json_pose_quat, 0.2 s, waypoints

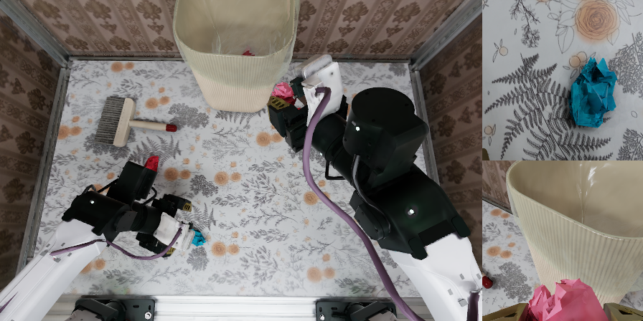R 427 -85 360, 78 50 -38, 55 -83 5, 35. L 216 137 91, -14 -48 -87, -95 32 -2, 79. Camera 214 -14 750, 25 0 -97, 1 -100 0
{"right": {"position": [0.427, -0.085, 0.360], "rotation": [0.141, -0.792, -0.254, -0.537], "gripper": 0.035}, "left": {"position": [0.216, 0.137, 0.091], "rotation": [0.204, 0.561, -0.786, 0.161], "gripper": 0.079}}

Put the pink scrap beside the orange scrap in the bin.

{"right": {"position": [0.472, -0.088, 0.410], "rotation": [0.135, -0.774, -0.192, -0.588], "gripper": 0.000}, "left": {"position": [0.202, 0.139, 0.088], "rotation": [0.209, 0.556, -0.791, 0.147], "gripper": 0.080}}
